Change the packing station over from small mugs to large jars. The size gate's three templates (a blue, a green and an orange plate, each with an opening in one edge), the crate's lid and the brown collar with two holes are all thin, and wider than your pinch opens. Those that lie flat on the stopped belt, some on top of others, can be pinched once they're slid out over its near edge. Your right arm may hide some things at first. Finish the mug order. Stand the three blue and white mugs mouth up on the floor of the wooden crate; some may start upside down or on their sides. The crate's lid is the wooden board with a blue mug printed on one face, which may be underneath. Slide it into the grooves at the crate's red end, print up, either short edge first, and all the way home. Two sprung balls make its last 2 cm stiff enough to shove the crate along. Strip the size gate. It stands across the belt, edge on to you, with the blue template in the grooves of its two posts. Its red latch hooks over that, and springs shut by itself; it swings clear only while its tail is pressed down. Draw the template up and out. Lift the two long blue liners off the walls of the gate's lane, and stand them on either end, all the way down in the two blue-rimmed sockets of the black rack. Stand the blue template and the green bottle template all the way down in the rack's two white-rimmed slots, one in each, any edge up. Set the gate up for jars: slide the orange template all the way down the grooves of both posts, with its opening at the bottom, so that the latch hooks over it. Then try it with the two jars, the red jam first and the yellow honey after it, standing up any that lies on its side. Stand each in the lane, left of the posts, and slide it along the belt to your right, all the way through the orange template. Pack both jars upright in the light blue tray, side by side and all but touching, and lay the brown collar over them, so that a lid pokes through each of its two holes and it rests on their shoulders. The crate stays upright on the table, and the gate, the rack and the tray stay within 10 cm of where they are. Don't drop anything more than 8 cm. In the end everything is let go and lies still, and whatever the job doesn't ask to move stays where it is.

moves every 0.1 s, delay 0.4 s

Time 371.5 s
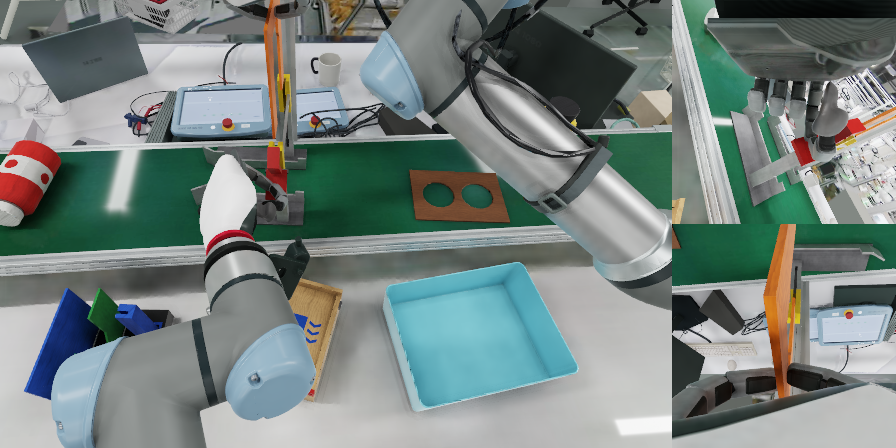C556 R481574387509591541400508503003 L479623351557550565425500566000

R500504504
R501505504
R501506503
R501506502
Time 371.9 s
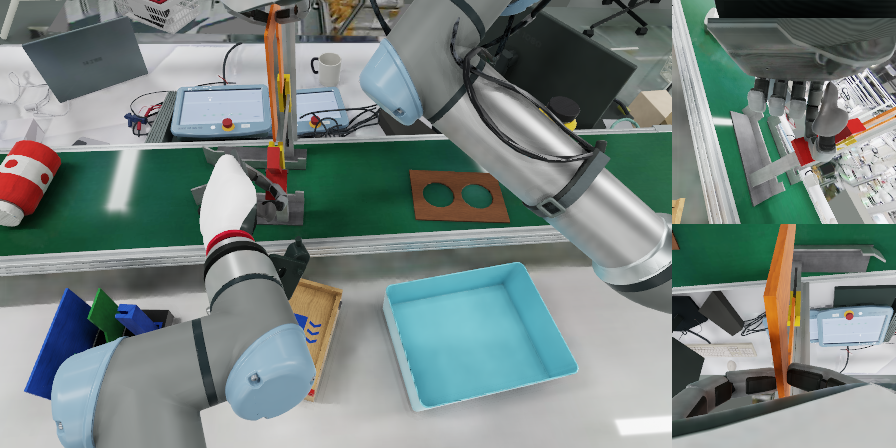C556 R481575387509591542400508503003 L479623351557550565425500566000

R501507502
R501507501
R501508501
R501507500501500499500
